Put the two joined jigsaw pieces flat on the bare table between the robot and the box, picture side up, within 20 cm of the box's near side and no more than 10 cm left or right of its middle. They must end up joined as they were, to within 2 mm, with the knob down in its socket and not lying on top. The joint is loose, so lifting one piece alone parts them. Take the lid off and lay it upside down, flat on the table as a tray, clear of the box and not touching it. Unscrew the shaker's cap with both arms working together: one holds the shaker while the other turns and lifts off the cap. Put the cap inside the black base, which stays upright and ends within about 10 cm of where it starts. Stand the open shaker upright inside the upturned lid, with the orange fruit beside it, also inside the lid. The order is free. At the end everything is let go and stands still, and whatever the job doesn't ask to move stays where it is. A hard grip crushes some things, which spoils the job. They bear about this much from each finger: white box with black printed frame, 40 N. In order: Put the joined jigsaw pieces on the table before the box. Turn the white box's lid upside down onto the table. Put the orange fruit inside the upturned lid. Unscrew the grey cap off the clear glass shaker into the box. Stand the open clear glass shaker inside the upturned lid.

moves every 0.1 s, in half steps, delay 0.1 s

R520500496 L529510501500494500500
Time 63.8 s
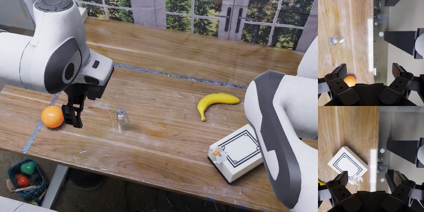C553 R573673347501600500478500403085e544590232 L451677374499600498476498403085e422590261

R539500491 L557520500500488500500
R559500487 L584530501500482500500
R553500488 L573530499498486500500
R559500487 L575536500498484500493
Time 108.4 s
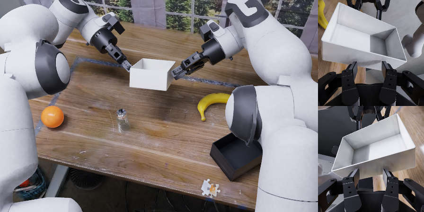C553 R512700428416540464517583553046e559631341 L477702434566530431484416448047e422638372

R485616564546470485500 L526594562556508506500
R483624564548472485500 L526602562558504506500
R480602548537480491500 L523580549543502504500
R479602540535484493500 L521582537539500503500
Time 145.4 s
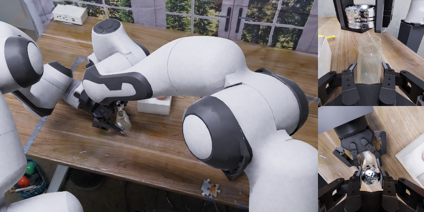C553 R467719411499600501574500567031e535608324 L470741408585531457455500411041e412624364

R505488483496490499490 L496500503
R505488483496490499490
R505488485496492499490
R504490487496494501490
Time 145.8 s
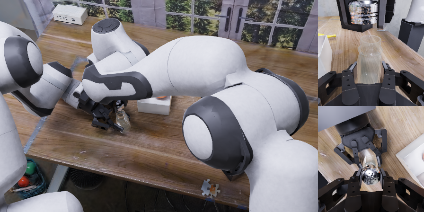C553 R467718410500600500572500569031e535608324 L469741408585531458456500410041e412624364

R504494491
R503500493
R503504495
R503506495
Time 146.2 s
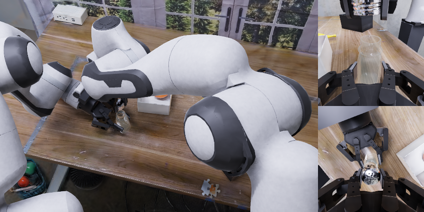C553 R467716409499600499571501571031e535607323 L469741408585531458456500410041e411624364

R501504496
hold
hold
hold
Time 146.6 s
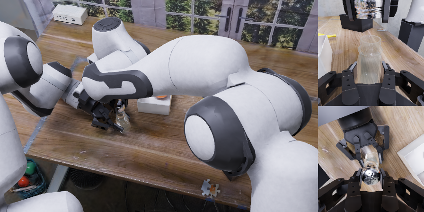C553 R468717409500600498571502571031e535607323 L469741408585531458456500410041e411624364

hold
hold
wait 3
R526492495502502500490
R552482486502504500490
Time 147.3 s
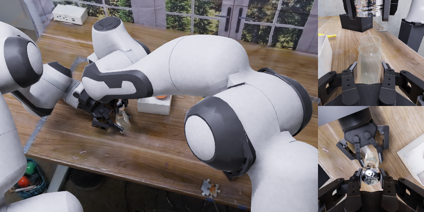C553 R468717409500600498571501571031e536606323 L469741408585531458456500410041e411624364

R578470480502506500490
R566472482
R573476476 L500500500
R574484472502502500490 L500504500
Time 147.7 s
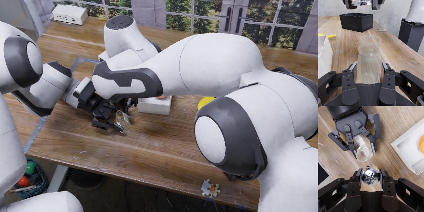C553 R477714407500600498573501568031e539602319 L469741408585531458456500410041e412624364

R584490468502504500490 L500506500
R569492475 L500506500
R573492474 L500506500500500500523
R575492474502502502490 L500506500500500500523
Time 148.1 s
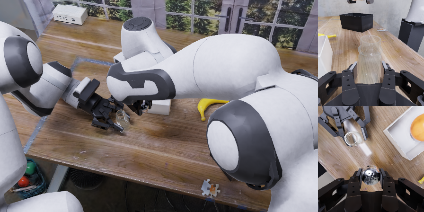C553 R488713404500600498575501566031e543597313 L469741408585531458456500410041e412624364

R582494473502504502490 L500506500500500500523
R565494478 L500506500500500500515
R569494479 L500506500500500500506
R571492477502502500490 L500506500
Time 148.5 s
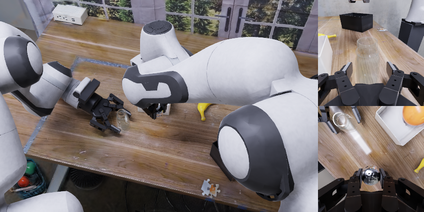C553 R500713400500600498577502564031e546593308 L469741408585531458456500410064e412624364

R581492475 L500506500
R566492482504502499490 L500506500
R570492483 L500502500
R574492482504502501490 L500498500
